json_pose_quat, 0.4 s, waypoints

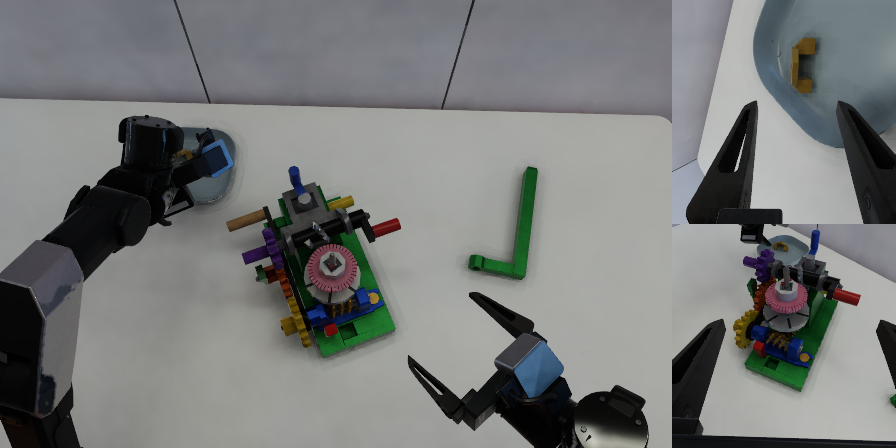R 209 -111 256, 68 69 -24, 71 -71 0, 96. L 494 266 72, 67 9 -74, -66 -39 -64, 51. Camera 71 4 894, 38 1 -93, 3 -100 0
{"right": {"position": [0.209, -0.111, 0.256], "rotation": [0.236, -0.728, -0.302, -0.568], "gripper": 0.096}, "left": {"position": [0.494, 0.266, 0.072], "rotation": [0.233, -0.788, 0.499, -0.276], "gripper": 0.051}}

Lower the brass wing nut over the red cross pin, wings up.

{"right": {"gripper": 0.097}, "left": {"position": [0.521, 0.271, 0.038], "rotation": [0.183, -0.797, 0.512, -0.263], "gripper": 0.024}}
